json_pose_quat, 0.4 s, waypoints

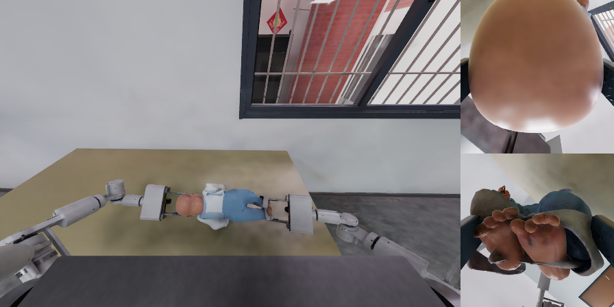R 375 -190 119, 25 95 -21, -76 6 -65, 83. L 392 241 139, -3 -100 -8, 78 -7 62, 88. Base. Camera 56 -1 739, 77 1 -64, 0 -100 -1
{"right": {"position": [0.375, -0.190, 0.119], "rotation": [0.601, -0.661, 0.409, 0.184], "gripper": 0.083}, "left": {"position": [0.392, 0.241, 0.139], "rotation": [0.607, 0.667, 0.309, -0.303], "gripper": 0.088}, "base": [0.000, 0.000, 0.000]}

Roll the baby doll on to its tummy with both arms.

{"right": {"position": [0.374, -0.189, 0.099], "rotation": [0.525, -0.638, 0.509, 0.241], "gripper": 0.044}, "left": {"position": [0.393, 0.242, 0.136], "rotation": [0.546, 0.636, 0.401, -0.370], "gripper": 0.047}}
